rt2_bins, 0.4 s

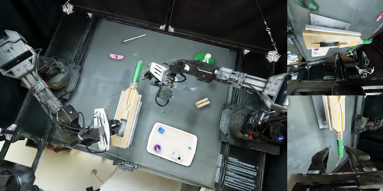R 60 13 165, -18 63 -76, 6 78 63, 45. L -150 72 178, 42 -35 -84, 88 37 29, 0. Camera -204 -40 936, 24 7 -97, 26 -97 0

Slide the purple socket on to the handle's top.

0 92 108 122 108 158 128 47 128 128 128 128 128 128 255
